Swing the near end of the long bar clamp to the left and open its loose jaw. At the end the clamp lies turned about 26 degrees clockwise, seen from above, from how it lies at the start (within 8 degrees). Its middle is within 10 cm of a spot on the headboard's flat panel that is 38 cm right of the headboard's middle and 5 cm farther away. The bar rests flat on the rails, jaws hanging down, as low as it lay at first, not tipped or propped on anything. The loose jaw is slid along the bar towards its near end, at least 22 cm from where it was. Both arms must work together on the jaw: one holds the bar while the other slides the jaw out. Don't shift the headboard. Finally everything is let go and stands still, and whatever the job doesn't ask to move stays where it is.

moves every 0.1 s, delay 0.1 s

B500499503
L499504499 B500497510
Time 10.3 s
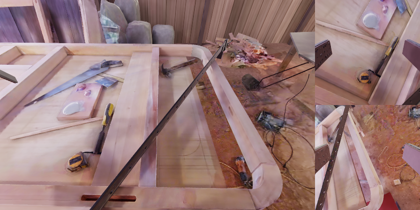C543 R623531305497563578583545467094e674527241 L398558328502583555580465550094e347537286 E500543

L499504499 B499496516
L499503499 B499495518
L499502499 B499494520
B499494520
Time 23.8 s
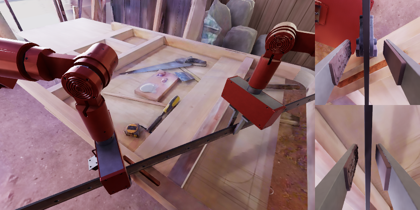C543 R571609336500600500541500409022e629524305 L477608295500600501460499592041e412525311 E500543

R500505500 L500506500
R500505500 L500506500
R500505500 L500505500
R500505500 L500504500
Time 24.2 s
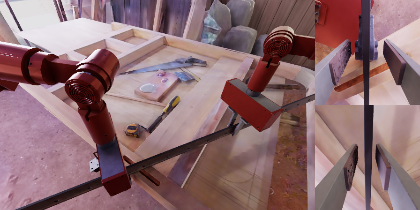C543 R571611336500600500540500409022e629525305 L477610295500600501460499592041e412526312 E500543

R500503500 L500502500
R500501500500501500478 L500501500500500500460
R500500500500501500478 L500501499500500500460
R500500500500500500494 L500500499500500500476
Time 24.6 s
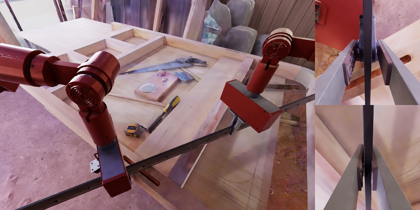C543 R571612336500600500540500408006e630526305 L477611295501600501460499592025e412527312 E500543

L500500501500500500476
L500500500500500500476
hold
R500497501 L500494500
R500493500500500502496 L500488500499500501490
R500494500 L499491500
R500498500 L500496500
hold
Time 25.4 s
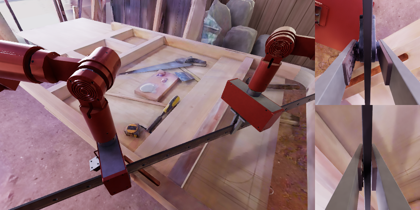C543 R571611336498600500540501408005e630525305 L477609295499600500460500592025e413526311 E500543

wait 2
R500500501 L497499500
R500500502 L495499501
R499500503 L492499503
R498501504500501500496 L490499504500501500490
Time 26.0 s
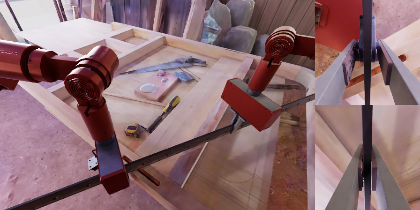C543 R571610336498600500539501408005e630525305 L475609295499600500460500592025e411526311 E500543

R498501504 L488499504
R498500505 L487499505500501500490
R498500506500501500496 L487499505
R499500504 L489499504500501500490
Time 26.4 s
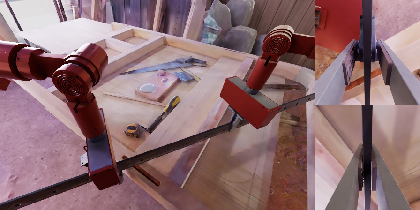C543 R570610338498600500538501408005e629526305 L470608297499600500462500592025e406527312 E500543

R499500504499501500496 L489499504
R498500505 L488499505
R498500505500501500496 L487499505500501501490
R498500505 L489500504
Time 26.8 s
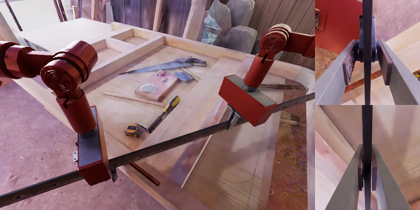C543 R569610340498600499537500407005e627526306 L466608299499600500463500593025e400527312 E500543

R498500505 L488500504
R498500505500501500496 L487499505500501500490
R498500505 L487499505
R499500504 L489499504
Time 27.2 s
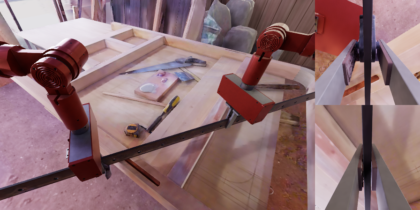C543 R568610342498600500536500407005e626526307 L460608301499600500464500593025e395528311 E500543

R499500504500501500496 L489499504500501500490
R499500505 L487499505
R498501505 L487499505
R498501504500501500496 L489499504500501500490
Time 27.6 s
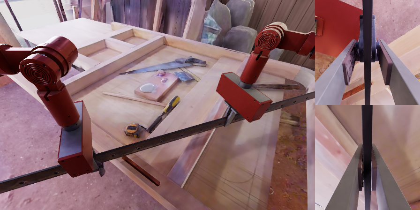C543 R568610344498600500534501406005e624527308 L455607303499600500465500594025e390529311 E500543

R499500504 L489499504
R498500505 L488499505
R498500505500501500496 L487499505500501500490
R499500504 L488500505e489508499
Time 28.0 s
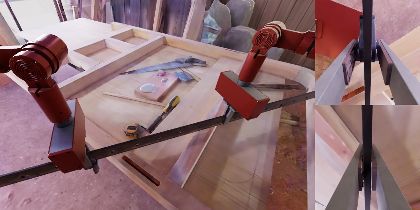C543 R567610346497600500533501406005e623527308 L450607305499600500467500594025e385530309 E500543

R499500504 L489500504e490509499
R498500505500501500496 L488499504500501500490
R498500505 L487499505
R499501504 L489499505
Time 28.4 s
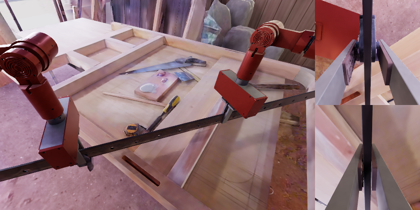C543 R566609348497600500532501405005e622527309 L445607307499600500468500595025e380533308 E500543

R499500504500501500496 L489499504500501500490
R499500504 L487499505
R499500504 L486499505
R499500504500501500496 L489499504500501501490
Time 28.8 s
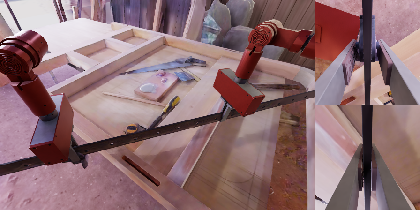C543 R566609350497600500531501405005e620528309 L440606309499600500469499595025e375534307 E500543

R499500504 L489499504
R499500504 L488500505e489509497
R499500505500501500496 L486499505500501500490e488510496
R499501504 L488499504
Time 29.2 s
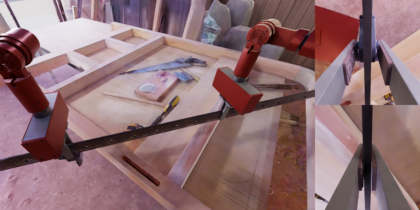C543 R565609352497600500530501405005e619528310 L435606311498600500470499595025e371536305 E500543

R499501503 L488499505
R499500504500501500496 L488499505
R499500504 L487499505500501500490
R499500503 L489500504
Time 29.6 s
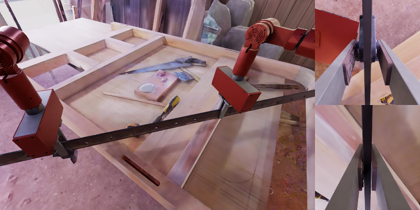C543 R565609353497600500529501404005e618528310 L430606313498600500471499596025e366538303 E500543

R499500504500501500496 L488500504
R500500504 L487499505
R499500504 L486499506500501500490
R499500504500501500496 L489499504
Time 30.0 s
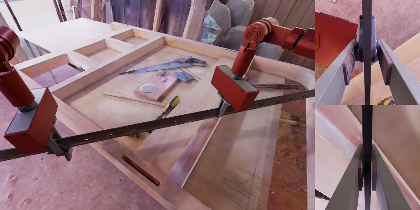C543 R564609355497600500527501404005e616529311 L425605315498600500472499596025e362539301 E500543

R499501503 L489499504
R499501503 L488499505
R499500504500501500496 L487499505500501500490
R500500504 L489499504
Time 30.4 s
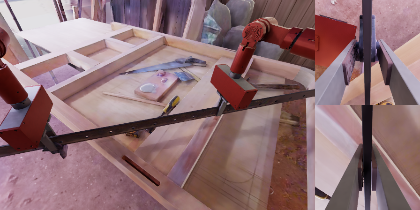C543 R564609357497600500526501404005e615529311 L420605317498600500473499596025e359540298 E500543

R500500504 L489499504
R499500504 L488499505
R499500504500501500496 L486499505500501501490
R500500503 L488499504
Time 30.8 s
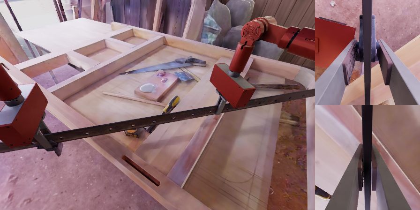C543 R563609358497600500525501403005e613529312 L415605319498600500474500597025e355541296 E500543

R499500503 L489499504
R499501504500501500496 L488499505
R499501504 L487500505
R499500503 L489500504500501500490
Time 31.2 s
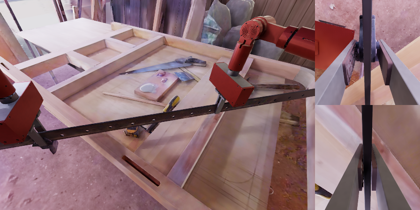C543 R563609360497600500524501403005e612530312 L410604321498600500476499597025e353542294 E500543

R500500503 L489499504
R500500504500501500496 L487499505
R499500504 L486499505
R499501503 L489499504
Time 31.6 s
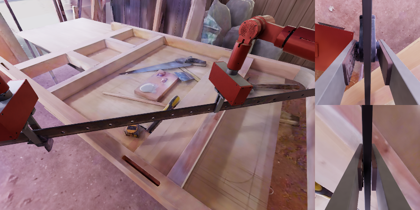C543 R563608361496600500523501403005e611530313 L404604323498600500477499597025e350543291 E500543

R499500503500501500496 L489499505500501500490
R500500503 L487499505
R499500503 L487499505
R499500503 L489499504
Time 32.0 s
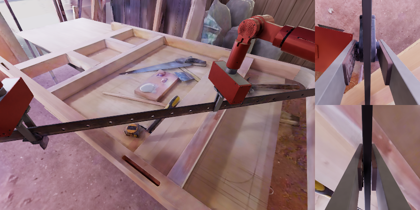C543 R562608363496600501523501403005e609530313 L399604325498600500478500597025e348544289 E500543

R500500503 L491499503
R500500503500501500496 L490498504500501500490
R500499502 L492496503
R500498502 L494496502
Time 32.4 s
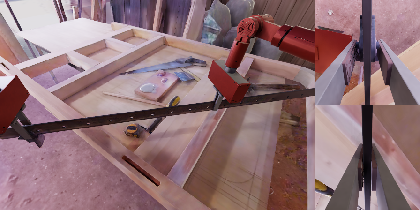C543 R562608364496600500522501402005e608531313 L395603326498600500478500598025e347544288 E500543

R500498501 L495495502
R500498501 L496494502500500501490
R501497501499500501496 L498492501
R501496500 L499491501
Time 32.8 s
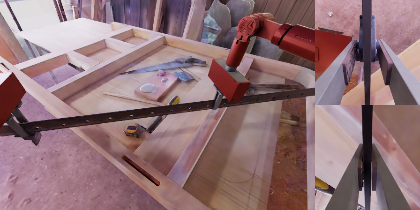C543 R562607364496600500522501402005e608530313 L393601327497600499479500598025e347543287 E500543

R500494500 L499488501500500501490
R500493500500500501496 L499486500500500502490
R500495500 L500490500
R501495500 L500491500
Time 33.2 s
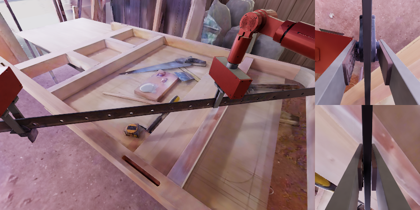C543 R562605364494600500522501402005e607530313 L393596327496600499479500598025e348540288 E500543

R501494500500500501496 L500489500500500501490
R500496500 L500493501
hold
hold
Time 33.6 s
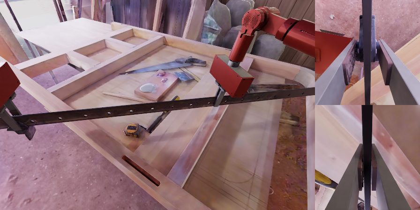C543 R562603364493600500521501402005e608529313 L393593327495600499479500598025e349538289 E500543

hold
B504503498
B507507496
B510511495
B512513493
B512514493
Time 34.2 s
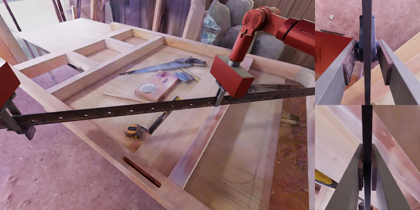C543 R563603364494600499521501402005e608529313 L393593327495600499479500598025e349538289 E500543

B512514493
B512514493
B512514493
B512515493
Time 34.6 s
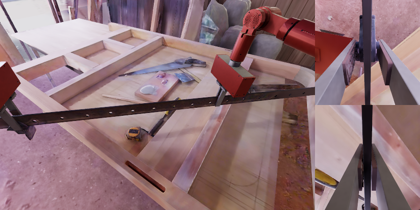C543 R564603365494600500521501402005e608529313 L393593327495600499479500598025e349538289 E500543

B512515493
B512515493
R498500499 B512515493
R498500499 B512515493
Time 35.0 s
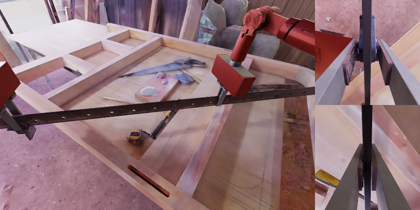C543 R564603365495600500522501402005e608529313 L393593327495600499478500598025e349538289 E500543

R498500499 B512515494
R497500499 B512515494
R497500499 B512515493
R497500499 B512515493
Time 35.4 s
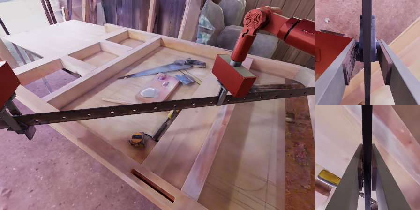C543 R565603365496600500521501402005e608529312 L393593327495600499479500598025e349538289 E500543

R497499499 B512515494
R497499499 B512515494
R497500499 B512515494
R497500499 B512515494
